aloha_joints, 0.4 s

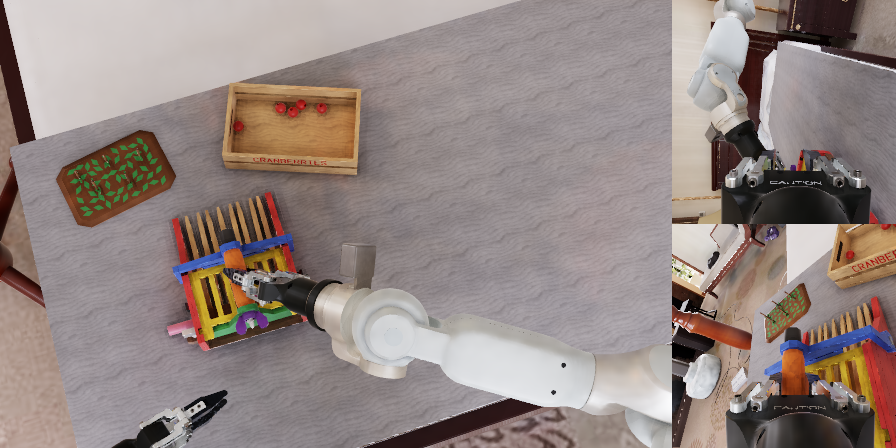R joints -11 52 -35 107 124 -6 41, 547 67 208, 57 61 -55, 4 -69 -72, 27. L joints -48 -3 111 -117 35 -30 -24, 365 124 251, 36 -91 -22, -14 18 -97, 35. Camera 164 15 1458, 32 -8 -95, -25 -97 0
[-0.842, -0.058, 1.941, -2.037, 0.605, -0.518, -0.415, 0.35, -0.197, 0.911, -0.612, 1.871, 2.161, -0.105, 0.717, 0.27]

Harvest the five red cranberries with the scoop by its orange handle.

[-0.842, -0.058, 1.941, -2.037, 0.605, -0.518, -0.415, 0.35, -0.201, 0.910, -0.611, 1.867, 2.163, -0.104, 0.709, 0.46]
